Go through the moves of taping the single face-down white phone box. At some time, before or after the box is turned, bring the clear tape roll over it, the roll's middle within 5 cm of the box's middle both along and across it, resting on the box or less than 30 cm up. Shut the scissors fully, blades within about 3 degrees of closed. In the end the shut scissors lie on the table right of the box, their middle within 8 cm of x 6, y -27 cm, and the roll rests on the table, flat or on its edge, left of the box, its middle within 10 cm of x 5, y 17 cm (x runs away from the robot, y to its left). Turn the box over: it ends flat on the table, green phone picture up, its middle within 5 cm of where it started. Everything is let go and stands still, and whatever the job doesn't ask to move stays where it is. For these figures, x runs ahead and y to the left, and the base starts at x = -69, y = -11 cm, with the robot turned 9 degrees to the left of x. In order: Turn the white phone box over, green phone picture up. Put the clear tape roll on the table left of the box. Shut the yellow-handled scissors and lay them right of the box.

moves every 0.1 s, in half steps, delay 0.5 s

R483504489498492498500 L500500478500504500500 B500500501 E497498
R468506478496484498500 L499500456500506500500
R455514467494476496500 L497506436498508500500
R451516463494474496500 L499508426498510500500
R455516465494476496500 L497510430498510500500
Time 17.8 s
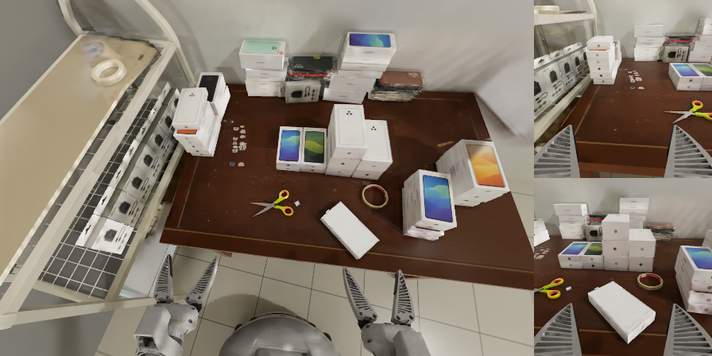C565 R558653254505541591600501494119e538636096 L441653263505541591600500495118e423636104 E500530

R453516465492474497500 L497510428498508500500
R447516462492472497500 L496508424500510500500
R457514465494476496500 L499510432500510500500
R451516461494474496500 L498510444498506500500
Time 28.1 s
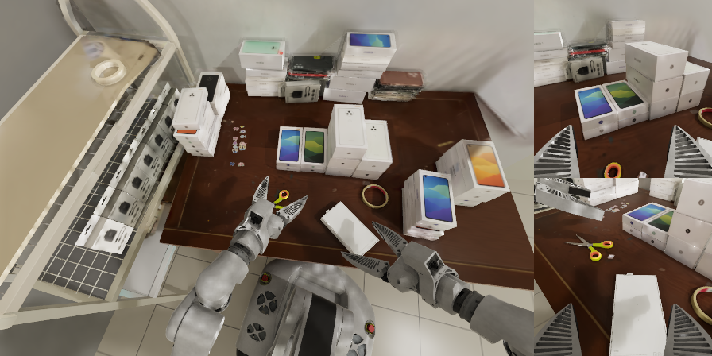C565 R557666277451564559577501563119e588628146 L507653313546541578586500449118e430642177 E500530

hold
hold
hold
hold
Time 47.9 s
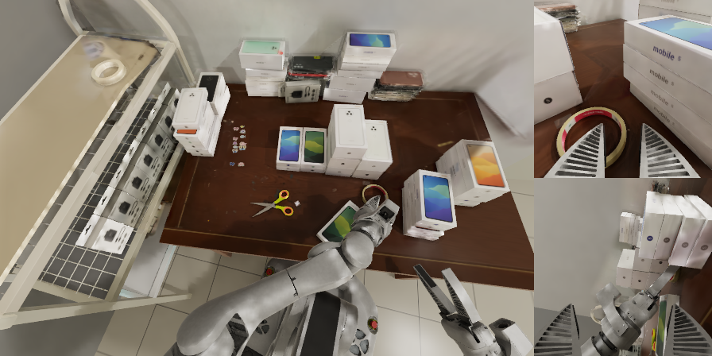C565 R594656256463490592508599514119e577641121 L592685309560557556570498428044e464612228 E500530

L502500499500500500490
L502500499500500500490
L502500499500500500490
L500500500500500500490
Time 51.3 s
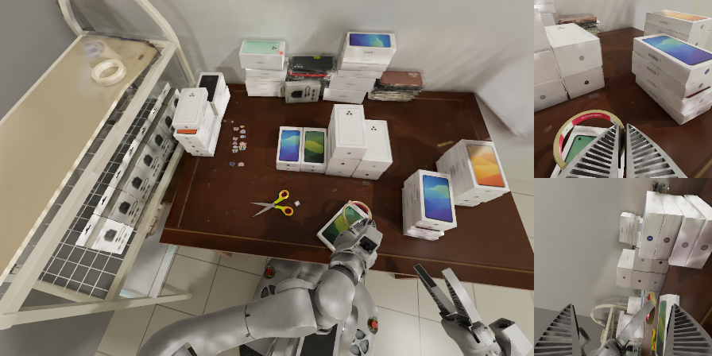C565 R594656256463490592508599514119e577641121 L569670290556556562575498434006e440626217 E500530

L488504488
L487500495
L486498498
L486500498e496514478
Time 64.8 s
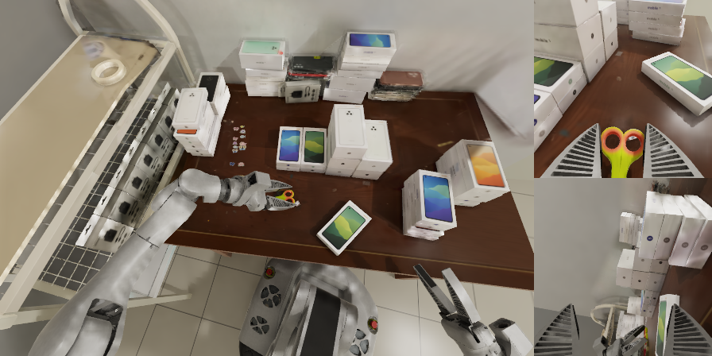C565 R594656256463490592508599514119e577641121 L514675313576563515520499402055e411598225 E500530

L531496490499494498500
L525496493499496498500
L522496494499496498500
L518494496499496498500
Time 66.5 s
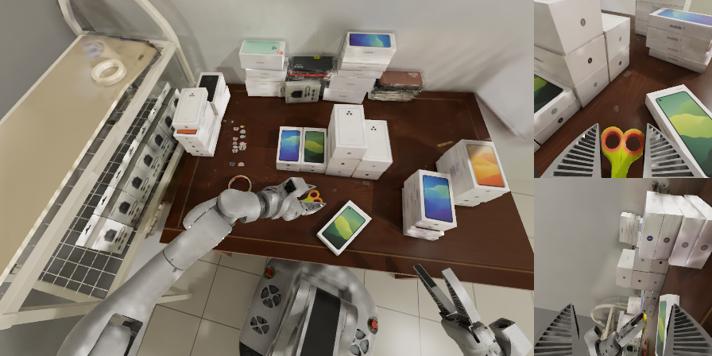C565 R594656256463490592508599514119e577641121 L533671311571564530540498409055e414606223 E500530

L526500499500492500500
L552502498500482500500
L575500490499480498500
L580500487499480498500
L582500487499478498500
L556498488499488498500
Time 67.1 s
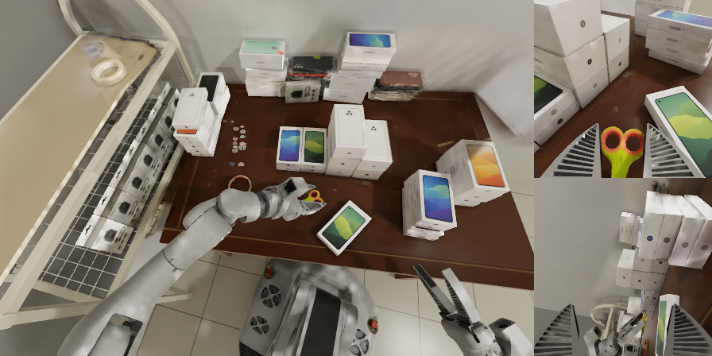C565 R594656256463490592508599514119e577641121 L534671311571564531542498409055e416607223 E500530

L559498489497488499500
L563502498500480500500
L582500491499478498500
L555502490499486498500
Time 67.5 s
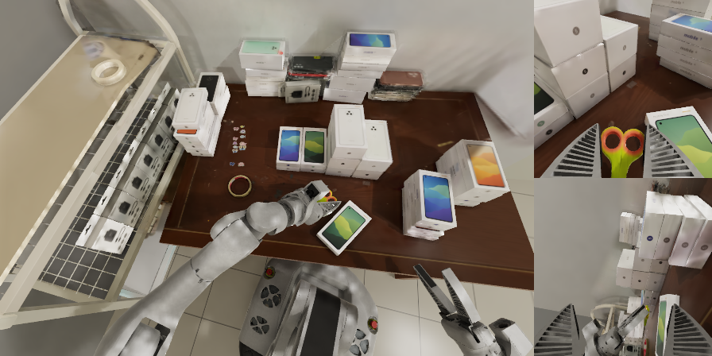C565 R594656256463490592508599514119e577641121 L546671312564564542556499417055e426616222 E500530

L556500492499486498500
L561504498501480502500e583508488
L582500491500478500500e599502485
L562496491499486498500
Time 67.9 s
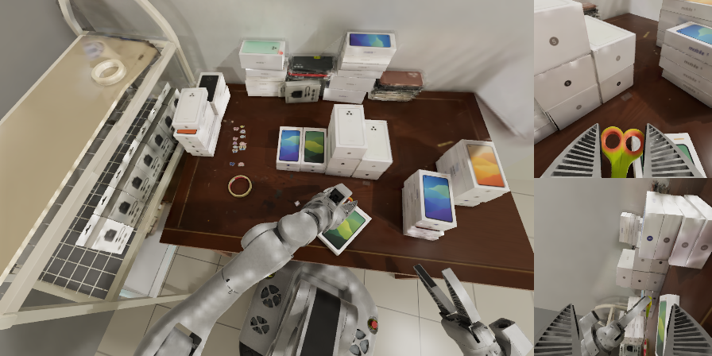C565 R594656256463490592508599514119e577641121 L558671311559563550566498425055e440622220 E500530

L562494491499486498500
L564498499502480499500
L583496493501478497500
L555496495499488498500
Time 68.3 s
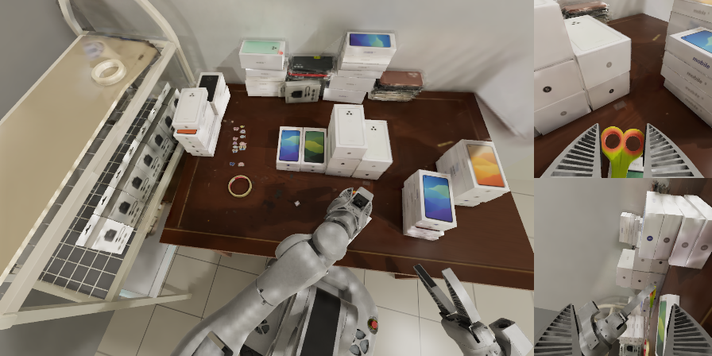C565 R594656256463490592508599514119e577641121 L568672311551564558575499434055e455626217 E500530

L549492493500490500500
L547496501503484501500
L540516497502490499500e536472506
L519536498e505486511
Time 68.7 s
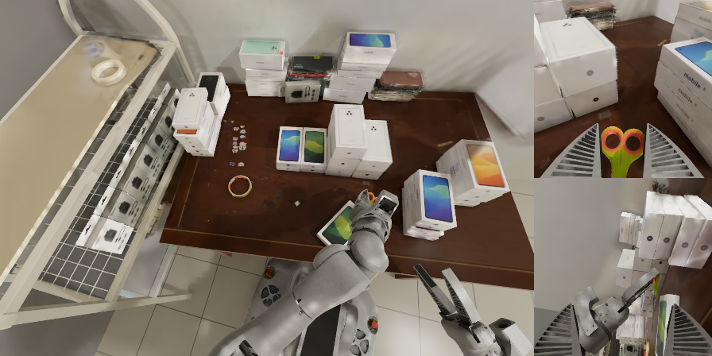C565 R594656256463490592508599514119e577641121 L580672310543564564583498445055e471624215 E500530

L495552509
L494558507
L497544503
L495528504
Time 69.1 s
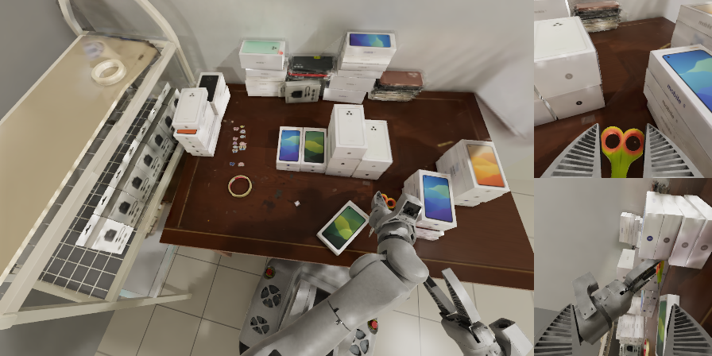C565 R594656256463490592508599514119e577641121 L590673309538564567588498453055e483619213 E500530

L497512503
L497504503e494496507
L500500504502500499515e494496507
L495500509502500499515
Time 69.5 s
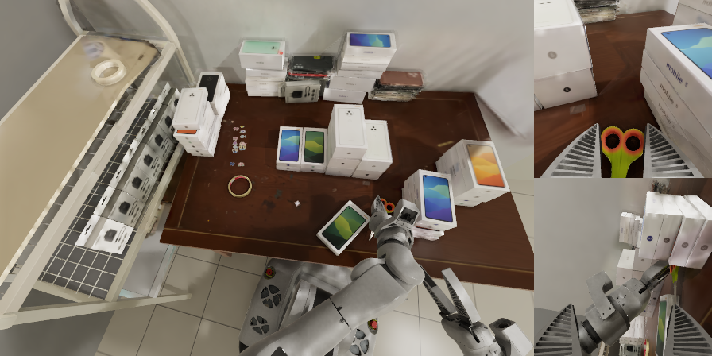C565 R594656256463490592508599514119e577641121 L591682309537564567589497454055e484617214 E500530

L497502503500500500511
hold
hold
hold
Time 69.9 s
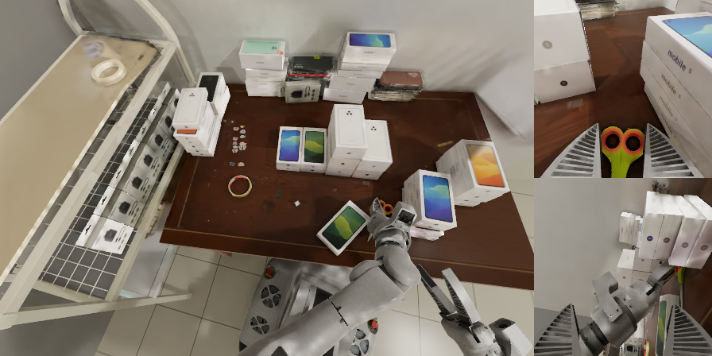C565 R594656256463490592508599514119e577641121 L591685309537564567588497453057e484617215 E500530

hold
L496478491
L492454484
L471436469501504502500
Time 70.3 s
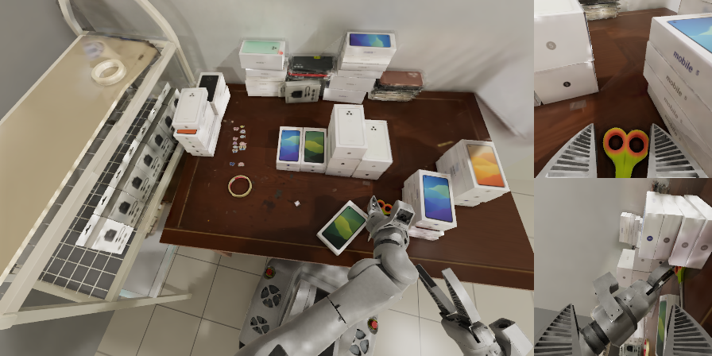C565 R594656256463490592508599514119e577641121 L590685310537564568589498454068e483617215 E500530

L453426460501508502500
L443446462500510500500
L445472470500512500500
L451488479499510503500
L461492483499508503500
L470492487
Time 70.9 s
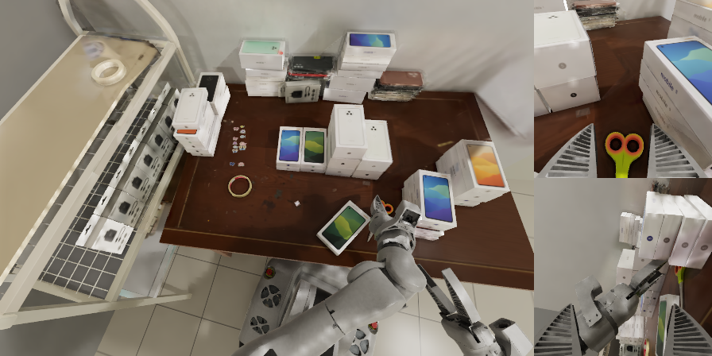C565 R594656256463490592508599514119e577641121 L588673305539563567587498452068e479621213 E500530

L475494489500504500540
L478496490500504500540
L481498493501504502535
L484498494499502503517
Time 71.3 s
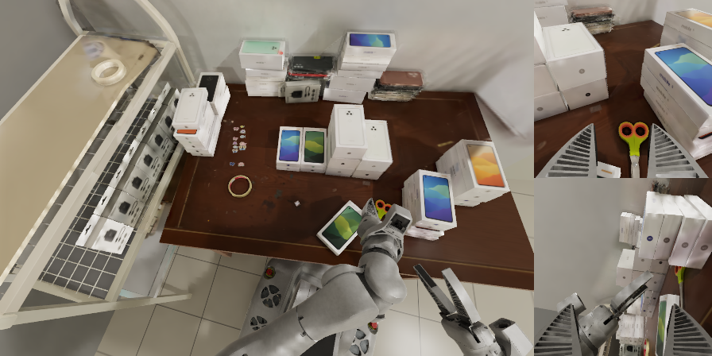C565 R594656256463490592508599514119e577641121 L579666300544563564584497445068e469628211 E500530

L486498493498502501509
L487496495
L484498494500502500500
L488500497
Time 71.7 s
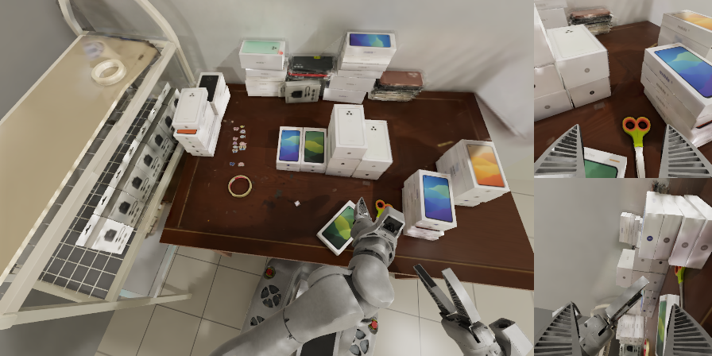C565 R594656256463490592508599514119e577641121 L575664298546563563582498443107e465630210 E500530

L493502499
L497502499
hold
hold
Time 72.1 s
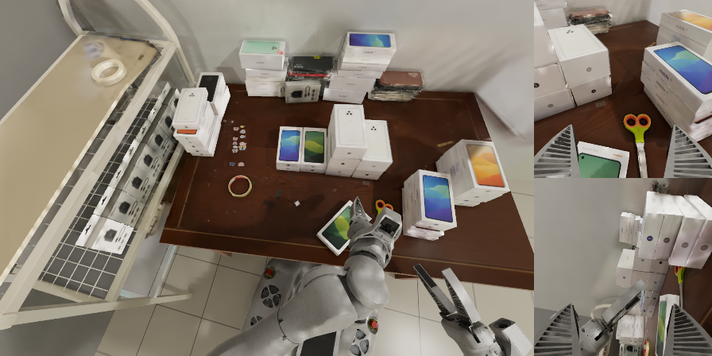C565 R594656256463490592508599514119e577641121 L573663296547563562581497441117e463631210 E500530

hold
hold
hold
hold
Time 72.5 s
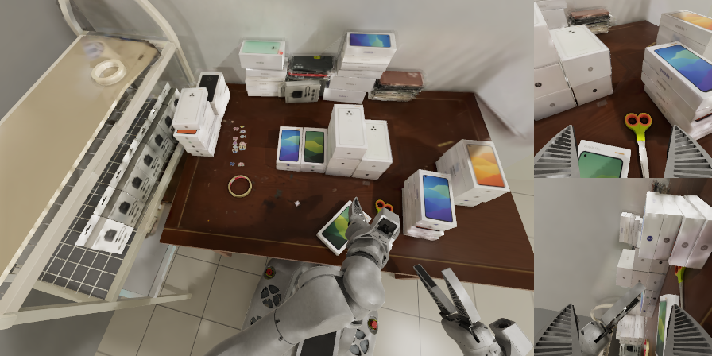C565 R594656256463490592508599514119e577641121 L572663296547563562581498441117e462631209 E500530

hold
hold
hold
hold
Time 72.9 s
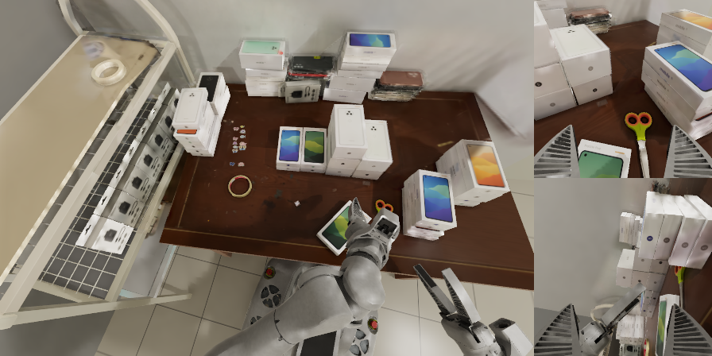C565 R594656256463490592508599514119e577641121 L572663296547563562581498441117e462631209 E500530

hold
hold
hold
hold
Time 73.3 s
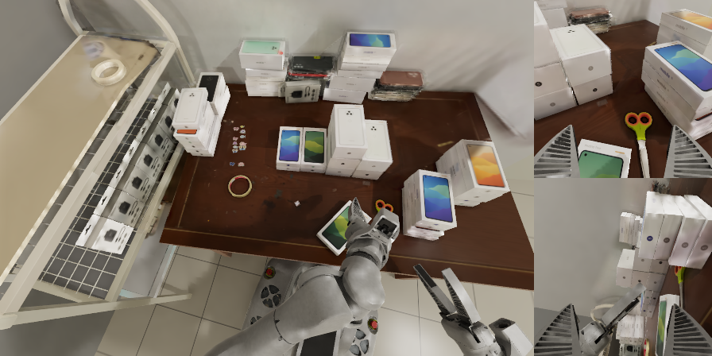C565 R594656256463490592508599514119e577641121 L572663296547563562581498441117e462631209 E500530

done
